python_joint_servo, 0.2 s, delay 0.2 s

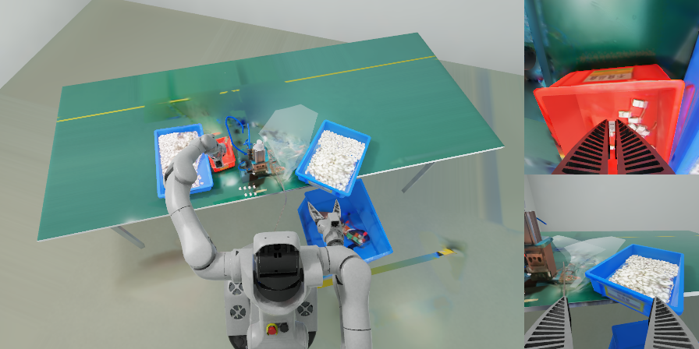R joints -129 2 8 -163 4 -16 6, 332 -256 172, 92 1 -38, 2 -100 2, 119. L joints -49 27 141 -58 22 -26 -21, 719 245 36, 42 -3 -91, -18 98 -12, 8. Camera -187 48 1417, 48 -2 -87, -5 -100 -1
right.servo_j([-2.247, 0.041, 0.142, -2.844, 0.070, -0.285, 0.111])
right.gripper.move(0.119)
left.servo_j([-0.862, 0.468, 2.461, -1.015, 0.390, -0.462, -0.370])
left.gripper.move(0.008)

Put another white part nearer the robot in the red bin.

left.servo_j([-0.854, 0.464, 2.460, -1.018, 0.389, -0.449, -0.371])
left.gripper.move(0.020)
